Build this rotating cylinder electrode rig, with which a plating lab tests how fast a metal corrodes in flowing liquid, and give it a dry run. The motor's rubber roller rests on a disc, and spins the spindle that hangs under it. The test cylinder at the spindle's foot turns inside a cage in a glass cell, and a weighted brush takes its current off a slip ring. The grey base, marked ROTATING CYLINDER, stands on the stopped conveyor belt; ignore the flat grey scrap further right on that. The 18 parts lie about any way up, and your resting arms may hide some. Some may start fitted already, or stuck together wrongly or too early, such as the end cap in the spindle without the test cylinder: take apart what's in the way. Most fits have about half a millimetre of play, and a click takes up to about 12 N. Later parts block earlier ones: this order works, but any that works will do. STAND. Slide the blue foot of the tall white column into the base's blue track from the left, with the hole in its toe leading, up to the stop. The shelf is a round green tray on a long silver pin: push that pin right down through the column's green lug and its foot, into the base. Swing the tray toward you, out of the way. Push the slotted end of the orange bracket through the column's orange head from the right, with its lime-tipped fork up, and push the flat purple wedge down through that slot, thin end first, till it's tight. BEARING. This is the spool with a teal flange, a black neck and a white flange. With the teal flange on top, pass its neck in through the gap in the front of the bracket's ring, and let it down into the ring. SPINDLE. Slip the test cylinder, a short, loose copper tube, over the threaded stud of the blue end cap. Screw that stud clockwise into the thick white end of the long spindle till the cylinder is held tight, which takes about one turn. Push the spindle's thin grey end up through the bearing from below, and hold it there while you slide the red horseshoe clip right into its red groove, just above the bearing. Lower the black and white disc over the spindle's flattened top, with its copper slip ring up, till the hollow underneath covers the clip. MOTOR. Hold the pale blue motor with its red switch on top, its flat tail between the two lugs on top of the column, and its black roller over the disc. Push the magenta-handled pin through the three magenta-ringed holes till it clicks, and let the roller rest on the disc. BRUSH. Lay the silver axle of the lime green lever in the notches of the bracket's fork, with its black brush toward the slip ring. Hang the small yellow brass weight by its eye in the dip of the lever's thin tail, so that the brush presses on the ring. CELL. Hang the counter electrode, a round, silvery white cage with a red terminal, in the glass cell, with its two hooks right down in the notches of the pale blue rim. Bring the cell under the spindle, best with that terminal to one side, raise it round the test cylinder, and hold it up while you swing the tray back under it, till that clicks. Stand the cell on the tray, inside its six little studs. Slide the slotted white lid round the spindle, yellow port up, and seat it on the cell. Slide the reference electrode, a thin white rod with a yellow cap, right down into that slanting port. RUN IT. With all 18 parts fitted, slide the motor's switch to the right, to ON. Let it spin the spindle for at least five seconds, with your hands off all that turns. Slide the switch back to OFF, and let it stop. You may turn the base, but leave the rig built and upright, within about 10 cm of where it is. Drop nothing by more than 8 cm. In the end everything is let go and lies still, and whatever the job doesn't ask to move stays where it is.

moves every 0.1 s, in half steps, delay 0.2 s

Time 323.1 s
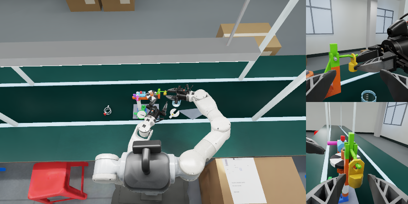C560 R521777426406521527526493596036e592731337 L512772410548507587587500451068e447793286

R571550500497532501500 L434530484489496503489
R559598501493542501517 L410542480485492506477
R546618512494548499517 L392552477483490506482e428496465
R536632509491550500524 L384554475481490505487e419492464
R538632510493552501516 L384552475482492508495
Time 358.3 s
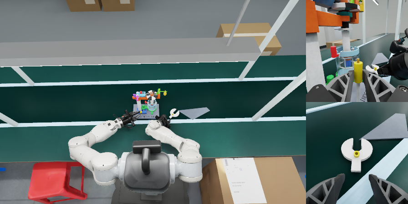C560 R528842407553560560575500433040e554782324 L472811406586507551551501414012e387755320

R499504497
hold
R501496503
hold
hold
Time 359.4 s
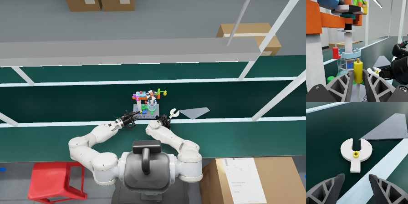C560 R528843408553560560575501434040e553783323 L472811406585506552552500414012e387756320

R521520523
R518516517e489504496
R516514516e488506493
R511512504497502501460
R507504499498502499460
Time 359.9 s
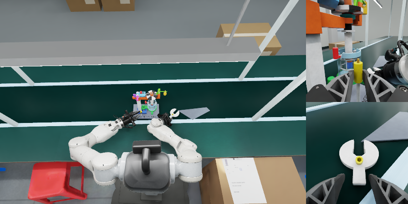C560 R533849414555559560573501432040e550783324 L472811406585506552552500414012e387756320

R503500499500500500475
R503502499500500500481
R503502499500500500481
R503500499500502500481
hold
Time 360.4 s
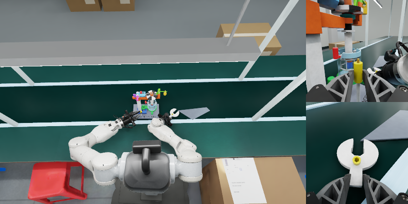C560 R534849414555559559573500432020e550783323 L472811406585506552552500414012e387756320

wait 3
R503470499
R502440501
R488410500502492501490
R478396495502488501490
R454388484501476503490e512522454
R437386474501466503490e479542422
R418406454499460506490
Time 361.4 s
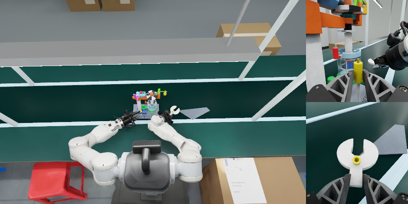C560 R530827413551558563579498439020e556783320 L472811406585506552552500414012e387756320

R407416449500454504490
R403416448501450503490e502514460
R401418447501448503490e488516459
R400452449500450504490
R401486452500448504490
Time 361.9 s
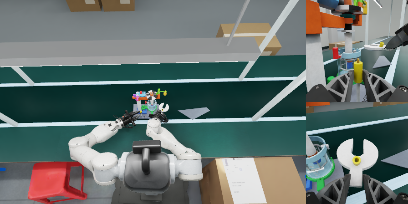C560 R507805400519561577597499477020e555788309 L472811406585506552552500414012e387756320

R439510494500468500490
R478514536501488498490e481502505
R497506535e477504501
R502504508
hold
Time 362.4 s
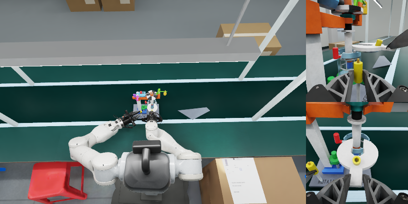C560 R494805400500561579600500500020e555789307 L472811406585506552552500414012e387756320

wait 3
R496500503504498497490
R494502506507494495490
R495504504505496496490
Re497502496
hold
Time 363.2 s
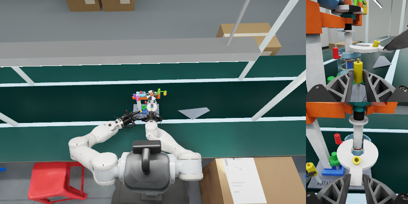C560 R493806401499559581600498503020e555789307 L472811406585506552552500414012e387756320

hold
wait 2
R502500501
R503500504501498498490
R503500506
R502500508
